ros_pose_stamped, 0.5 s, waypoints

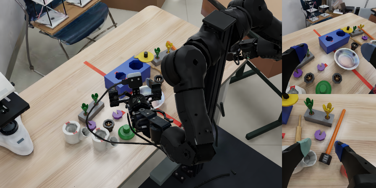R 229 -260 109, 83 -2 -56, 1 -100 6, 45. L 215 128 239, 79 -59 -20, -59 -80 2, 100. Camera -372 735 1126, 45 -50 -74, -74 -67 0
right_pose: {position: {x: 0.2291, y: -0.2601, z: 0.1088}, orientation: {x: 0.882, y: 0.021, z: 0.470, w: 0.025}}
right_gripper: {position: 0.0449}
left_pose: {position: {x: 0.2153, y: 0.1277, z: 0.2386}, orientation: {x: 0.738, y: -0.235, z: 0.598, w: 0.207}}
left_gripper: {position: 0.1000}

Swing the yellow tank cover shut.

right_pose: {position: {x: 0.2802, y: -0.2169, z: 0.1308}, orientation: {x: 0.906, y: 0.097, z: 0.412, w: -0.014}}
right_gripper: {position: 0.0325}
